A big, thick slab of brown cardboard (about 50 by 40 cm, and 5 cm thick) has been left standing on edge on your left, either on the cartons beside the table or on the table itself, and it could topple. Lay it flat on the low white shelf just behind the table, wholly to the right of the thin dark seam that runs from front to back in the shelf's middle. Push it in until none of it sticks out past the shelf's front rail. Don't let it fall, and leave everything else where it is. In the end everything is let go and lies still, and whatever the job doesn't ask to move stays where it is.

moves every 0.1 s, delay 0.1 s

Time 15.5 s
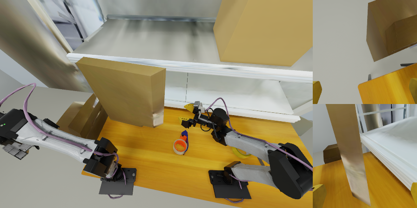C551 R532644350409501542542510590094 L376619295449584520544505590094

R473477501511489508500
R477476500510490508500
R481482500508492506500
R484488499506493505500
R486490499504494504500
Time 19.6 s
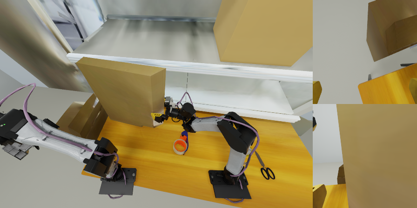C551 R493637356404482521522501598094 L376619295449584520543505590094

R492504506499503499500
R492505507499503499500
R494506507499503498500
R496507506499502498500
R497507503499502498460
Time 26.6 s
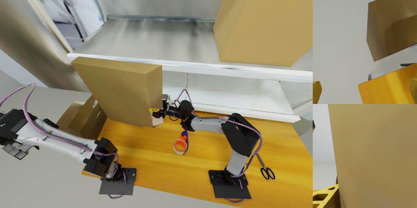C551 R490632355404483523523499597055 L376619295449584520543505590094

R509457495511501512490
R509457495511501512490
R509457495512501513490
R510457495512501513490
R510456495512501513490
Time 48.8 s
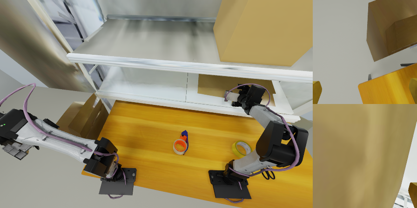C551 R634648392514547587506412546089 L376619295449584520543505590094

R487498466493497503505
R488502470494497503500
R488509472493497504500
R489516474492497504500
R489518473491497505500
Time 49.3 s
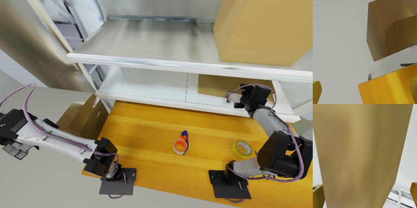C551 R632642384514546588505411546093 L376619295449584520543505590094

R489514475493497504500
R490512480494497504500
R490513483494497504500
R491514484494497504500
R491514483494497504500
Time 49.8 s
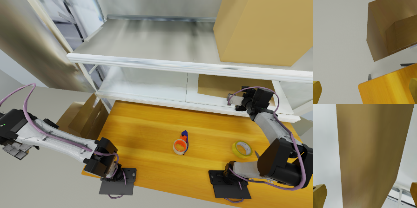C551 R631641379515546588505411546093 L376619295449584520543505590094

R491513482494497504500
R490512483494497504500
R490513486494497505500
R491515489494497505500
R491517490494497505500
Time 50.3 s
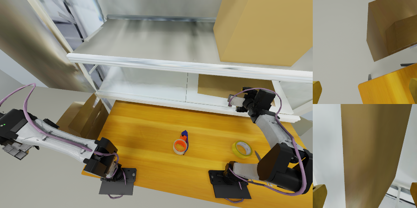C551 R631639377515545588504411545093 L376619295449584520543505590094

R492518491493497505500
R492517491494497505500
R492515491494497504500
R491515492494498504500
R491515492494497504500
R492515492494498504500
R492515491494498504500
R491515492494498504500
R492515491494498504500
R493515491494498504500
R493515491494498504500
R492515492494498504500
R491515492494497504500
R492515492494498504500
R492515491494498504500
R492515492494498504500
R492515492494498504500
R492515491494498504500
R492515491494498504500
R492515491494498504500
R492515491494498504500
R492515491494498504500
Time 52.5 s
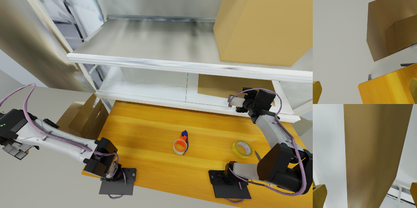C551 R631640376515546587505411546093 L376619295449584520543505590094

R493513493495498504500
R494510496496498503500
R496506498498498503500
R497504499
R498503499
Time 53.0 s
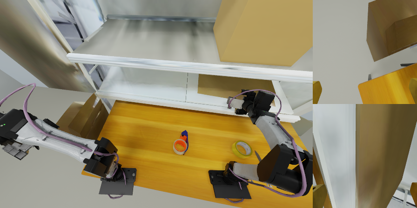C551 R629643375513550586506413549093 L376619295449584520543505590094

R498503500
R498502499
R498503499
R499502499
R496498485
R494493471
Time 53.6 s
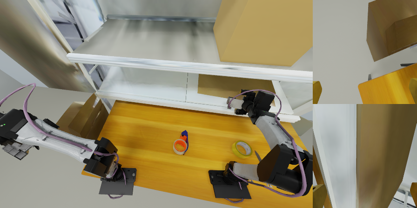C551 R629643374512550586506413550093 L376619295449584520543505590094

R492489462
R492485459
R491489460
R491495463496498502500
R492502473495498502500
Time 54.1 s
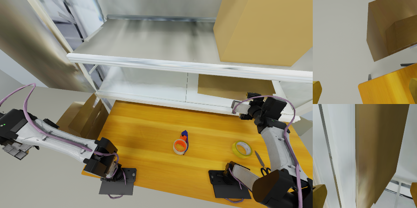C551 R627633358514546588506411545093 L376619295449584520543505590094

R492504478495498502500
R493504481495498502500
R494502482496498502500
R495499484497498502500
R496498488497498502500
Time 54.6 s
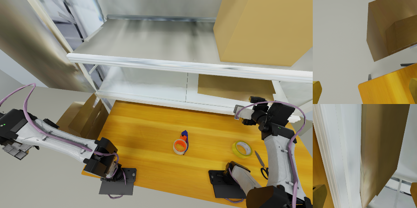C551 R625632350513548587507412548093 L376619295449584520543505590094

R496497490498498501500
R496495492
R496491492
R497490493
R497490494
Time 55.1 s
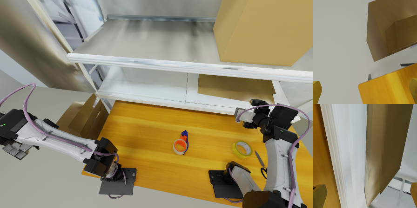C551 R624633346512550585508414550093 L376619295449584520543505590094

R498491497
R498492499
R499493500
R499493501
R499492501
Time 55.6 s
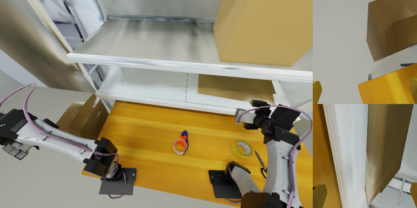C551 R624633345512551585508414550093 L376619295449584520543505590094

R499492501
R499492501
R499492502
R499492502
R499492502
R500492502
R499492502
R500493502
R500496501
R500496501
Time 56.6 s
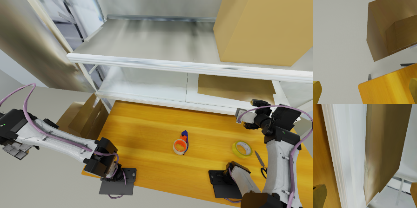C551 R624632345512550586507414550093 L376619295449584520543505590094

R500496501
R500496501
R500496501
R500496501
R500496501
R500497501
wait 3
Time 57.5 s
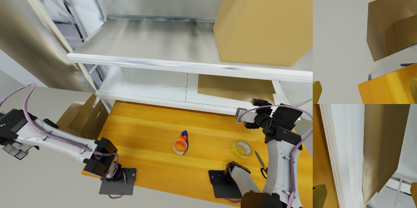C551 R624630345511550586507413549093 L376619295449584520543505590094

hold
hold
hold
hold
hold
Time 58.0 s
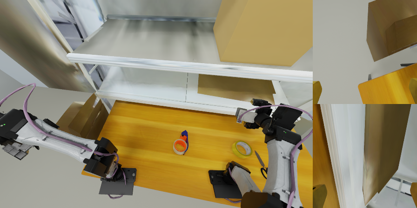C551 R624631345511550586507413549093 L376619295449584520543505590094

hold
hold
hold
hold
hold
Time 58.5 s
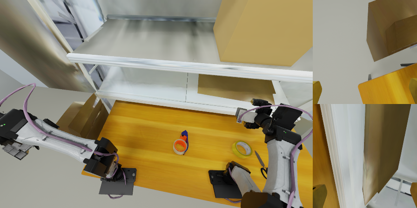C551 R624631345511550586507413549093 L376619295449584520543505590094

done
